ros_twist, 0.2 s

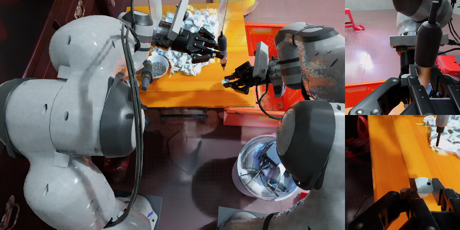R 537 -95 553, 5 80 -59, 100 -8 -2, 30. L 547 -47 719, -9 -98 -19, -99 10 -3, 26. Camera 65 1 1310, 37 12 -92, 15 -99 -7

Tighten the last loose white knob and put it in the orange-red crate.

right_twist: {linear: {x: 0.001, y: 0.004, z: -0.001}, angular: {x: 0.07, y: -0.03, z: 0.08}}
right_gripper: {position: 0.000}
left_twist: {linear: {x: 0.000, y: -0.001, z: -0.021}, angular: {x: 0.00, y: 0.00, z: 0.00}}
left_gripper: {position: 0.000}
